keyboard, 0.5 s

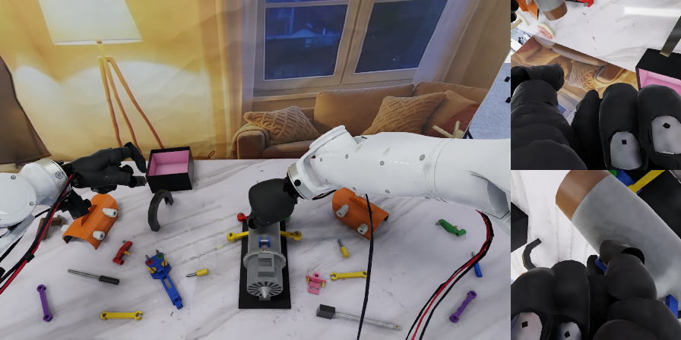R 10 568 428, -2 95 32, 100 4 -5, 7, tips -48 -121 187, -38 -134 192, -50 -116 104, -25 -109 113, -14 -106 108. L -251 448 445, 86 49 17, -29 18 94, 33, tips -24 117 210, -10 147 210, -23 116 122, -2 109 119, 11 106 111. Camera 703, -1 70 71, 100 2 0

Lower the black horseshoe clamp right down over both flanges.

R> x7 L> a18 f43 w12 i1 q20 j4 x1
